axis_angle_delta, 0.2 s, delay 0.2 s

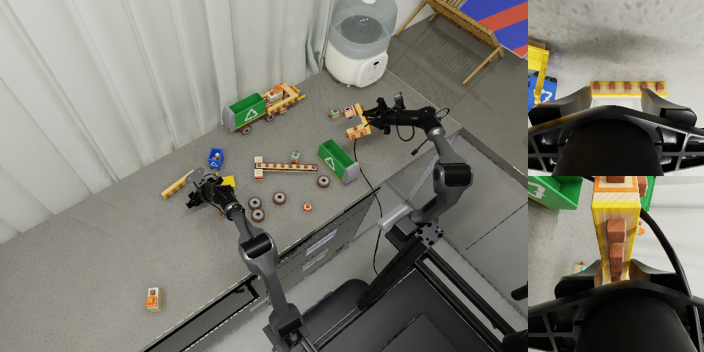R 394 -372 217, 83 36 -43, 39 20 90, 31. L 576 286 62, 70 10 -70, -15 99 0, 63. Camera -135 486 1302, 43 -30 -85, -58 -81 0

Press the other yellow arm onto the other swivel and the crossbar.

right gripper: 0.0
left position: 1.8 1.7 0.1; rotation: -0.85 0.20 0.48 0.6; gripper: 6.3
